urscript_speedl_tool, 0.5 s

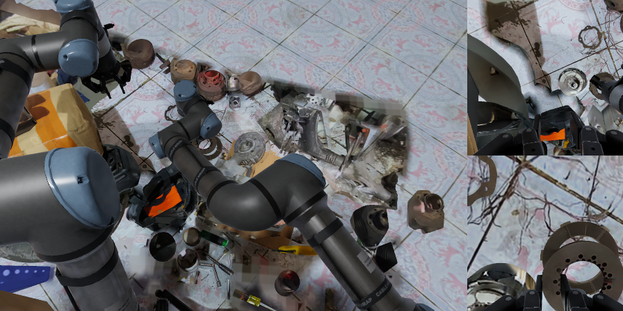R -151 1193 694, 0 100 0, 98 0 -22, 24. L -343 827 645, 1 100 -2, 91 0 42, 38. Camera 1254, 0 89 47, 100 0 0

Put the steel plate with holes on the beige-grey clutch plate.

speedl(in_tool([0.002, 0.002, 0.006, -0.01, 0.01, 0.00]), a=5) # right
rq_move(255) # right
speedl(in_tool([0.000, 0.000, 0.000, 0.00, 0.00, 0.00]), a=5) # left
rq_move(145) # left
